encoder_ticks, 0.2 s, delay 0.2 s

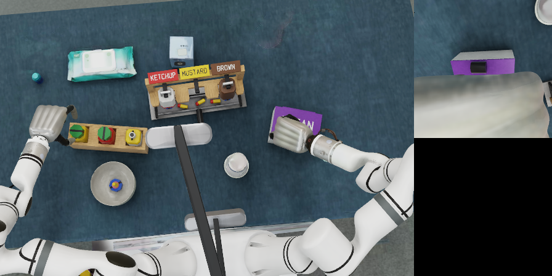R joints 43 -48 -5 -112 -99 39 -45, 313 -246 134, 0 -18 -98, 39 91 -17, 58, tips -21 88 129, -33 140 146, -32 81 87, -42 81 67, -56 83 54. L joints -31 -51 -7 -89 90 37 -19, 397 367 158, -8 -41 -91, 98 -19 0, 54, tips -2 88 128, 12 138 147, 18 80 84, 35 78 77, 50 82 63. Camera 63 27 1569, 18 -2 -98, -11 -99 0
2534,1496,1994,773,917,2493,1540,58,-21,88,129,-33,140,146,-32,81,87,-42,81,67,-56,83,54,1695,1466,1972,1041,3074,2472,1833,54,-2,88,128,12,138,147,18,80,84,35,78,77,50,82,63

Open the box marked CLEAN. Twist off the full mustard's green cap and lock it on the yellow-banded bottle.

2575,1500,1975,798,900,2460,1643,56,-20,89,128,-33,140,146,-32,81,87,-42,81,67,-56,83,54,1695,1466,1972,1041,3074,2472,1833,60,-2,88,128,12,138,147,18,80,84,35,78,77,50,82,63
